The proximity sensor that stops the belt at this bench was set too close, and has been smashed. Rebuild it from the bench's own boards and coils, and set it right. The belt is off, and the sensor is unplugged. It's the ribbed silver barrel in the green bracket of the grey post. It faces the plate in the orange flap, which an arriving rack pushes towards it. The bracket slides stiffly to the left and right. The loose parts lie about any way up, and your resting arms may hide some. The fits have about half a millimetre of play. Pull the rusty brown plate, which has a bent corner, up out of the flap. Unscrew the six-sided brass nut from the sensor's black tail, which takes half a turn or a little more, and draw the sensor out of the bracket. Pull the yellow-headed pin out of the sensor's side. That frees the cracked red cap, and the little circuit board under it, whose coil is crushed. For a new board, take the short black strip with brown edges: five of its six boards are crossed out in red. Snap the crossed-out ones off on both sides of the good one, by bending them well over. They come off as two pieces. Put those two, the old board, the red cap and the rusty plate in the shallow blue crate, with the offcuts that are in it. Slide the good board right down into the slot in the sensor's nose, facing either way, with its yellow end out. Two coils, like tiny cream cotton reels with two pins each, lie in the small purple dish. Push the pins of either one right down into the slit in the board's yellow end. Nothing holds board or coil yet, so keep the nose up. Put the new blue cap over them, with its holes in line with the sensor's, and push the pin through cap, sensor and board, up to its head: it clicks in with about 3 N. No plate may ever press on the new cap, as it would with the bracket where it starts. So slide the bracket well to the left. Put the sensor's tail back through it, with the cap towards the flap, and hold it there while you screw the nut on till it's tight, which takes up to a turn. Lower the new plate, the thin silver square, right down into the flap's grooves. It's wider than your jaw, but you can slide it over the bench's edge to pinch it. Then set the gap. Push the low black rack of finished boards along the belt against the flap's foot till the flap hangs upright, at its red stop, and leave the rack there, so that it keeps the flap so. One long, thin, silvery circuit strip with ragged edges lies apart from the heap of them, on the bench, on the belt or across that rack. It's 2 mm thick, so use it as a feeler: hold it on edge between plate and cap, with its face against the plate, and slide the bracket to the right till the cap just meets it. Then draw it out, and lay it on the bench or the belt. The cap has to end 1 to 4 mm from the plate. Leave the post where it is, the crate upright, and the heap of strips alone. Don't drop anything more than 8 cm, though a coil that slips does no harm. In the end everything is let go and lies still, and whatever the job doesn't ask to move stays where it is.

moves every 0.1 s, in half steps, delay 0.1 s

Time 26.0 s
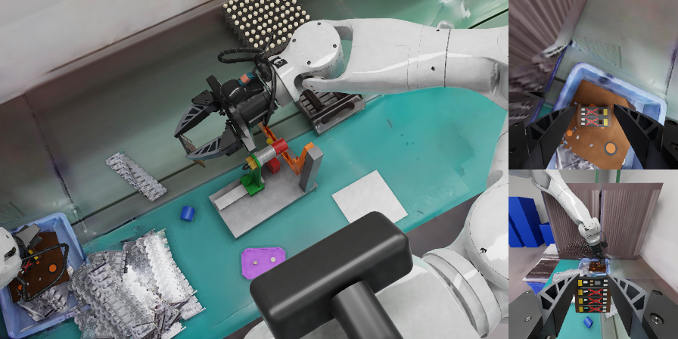C569 R475694336416530455453500588042e600646343 L384758306477595521567500574069e410636238

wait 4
R500500500518492505490 L500482500
R500498500534486512490 L500464500
R500496500558476518490 L507434516496514507500
R501498498576468524490 L519418531493530512500
R498494499579464527490 L534414555493544517500
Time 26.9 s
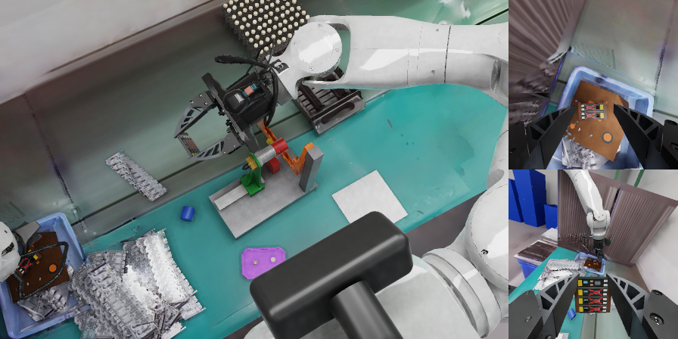C569 R476695337419538455442460571042e600644343 L387748308475595520575505566069e410632237

R499496497579464527490 L540422561492552523500e502476508
R499496497578462525490 L548428563491556525500e503480515
R502494496576460524490 L550430562491556520500
R500494500575456525490 L546430557491556520500
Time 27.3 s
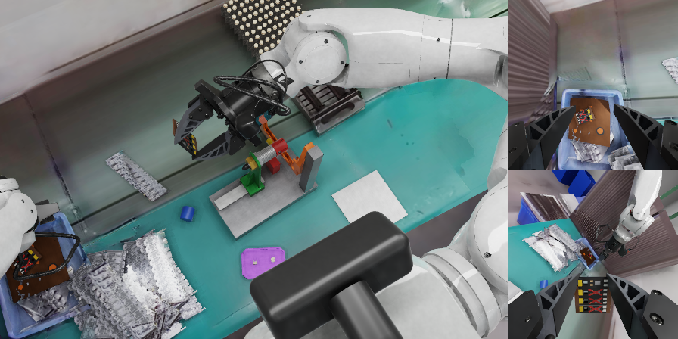C569 R476695337424549458440422518042e599642344 L396734319469592524592523531069e410626239

R501494498575452525490 L542430553491556520500
R498494499573452524490 L541434541491556520500
R497492496572450523490 L539432537491558520500
R497492496568446522490 L541434529491558516500
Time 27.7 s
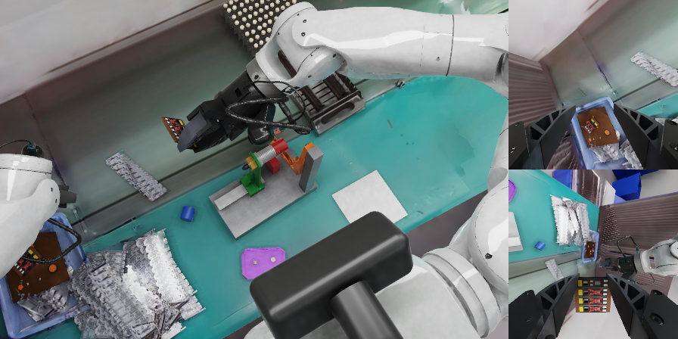C569 R476695337428558461456419461042e599641344 L404722327468590530593535495069e411620242

R497494496568444522490 L543432526492558514500
R498496499566442521490 L546432516492560510500
R500496496563440519490 L547430510493558505500
R498494499564438517490e478460511 L553428507496558500500
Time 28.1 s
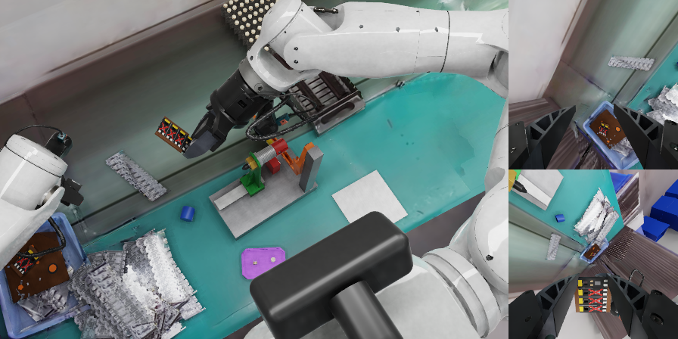C569 R476694337436568464500453412042e596639345 L416709331479591537577539449069e414610239

R499496502564436517490e476450510 L562426504497558494500
R502498501552446513490 L574430502501548478500
R503500499542458512490 L585432503504538463500
R501498498530472507490 L588442503508528452500
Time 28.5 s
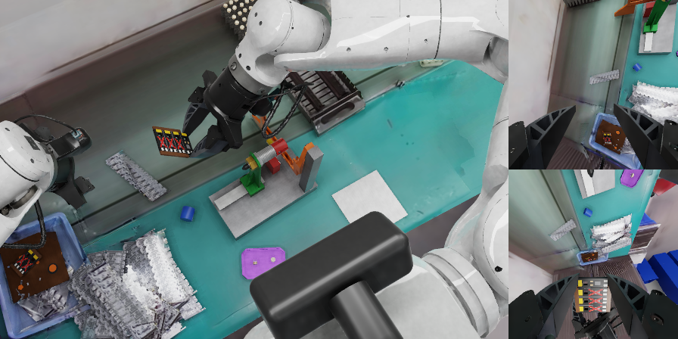C569 R476694337441575468539492408042e592633347 L434696331509592539558527423069e415604234

R502498496519480503490 L589450504509522446500e483536472
R500498496508488502490 L592456503506518444500e482546483
L595460502505518441500
L579468502504514452500
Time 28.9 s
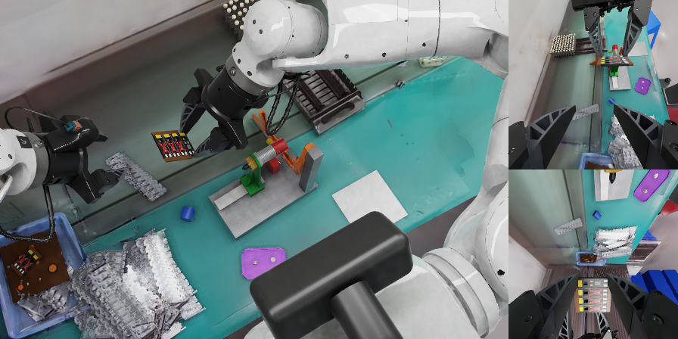C569 R476694337443576469547499412042e591631347 L454686331550577539551510415069e413608231

L560476499502512463500
L541482500503508474500
L529490502501504482500
L515494502500502491500
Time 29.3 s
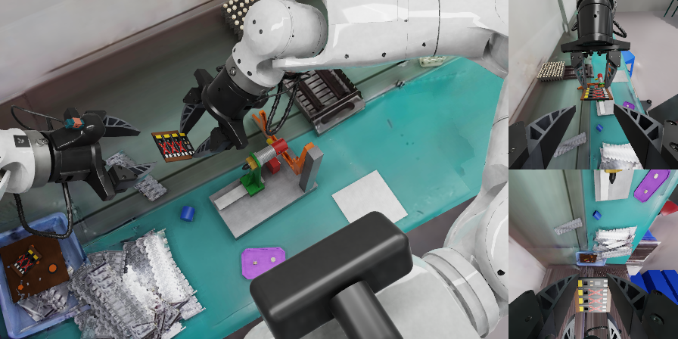C569 R476694337443576469547499412042e591631347 L464682331567565536547501411069e412612233

L504498502
hold
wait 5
L512512507501498498500
L522522510500498496500
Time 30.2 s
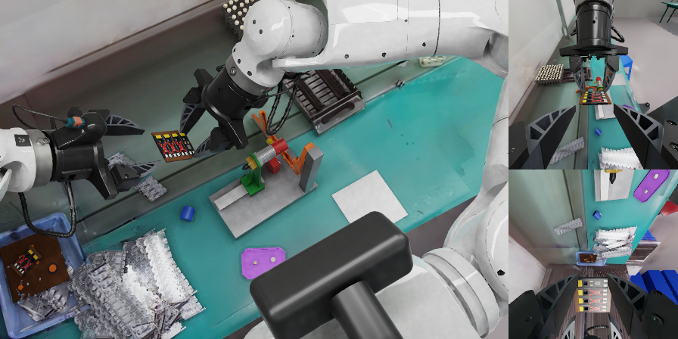C569 R476693337443576469547500412042e591631347 L465682332568563537547501412069e412612234

L524524506
L519520506499500497500
L517516507
L513514505
